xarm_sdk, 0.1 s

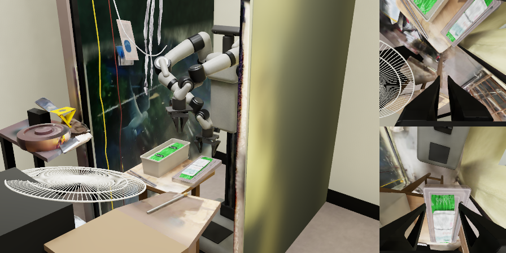R 239 77 61, -1 -1 -100, -22 98 -1, 69. L 536 166 288, 0 1 -100, -83 56 0, 16. Camera 1645 1198 853, -71 -62 -34, -66 75 0
right.set_servo_cartesian([239.4, 76.9, 61.0, -179.6, -0.9, -167.4])
right.set_gripper_position(655)
left.set_servo_cartesian([535.7, 165.7, 288.0, 180.0, 0.4, -124.0])
left.set_gripper_position(147)

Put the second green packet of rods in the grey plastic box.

right.set_servo_cartesian([243.6, 78.9, 49.9, -180.0, -0.7, -167.5])
right.set_gripper_position(663)
left.set_servo_cartesian([535.7, 165.7, 287.8, 180.1, 0.5, -124.1])
left.set_gripper_position(156)
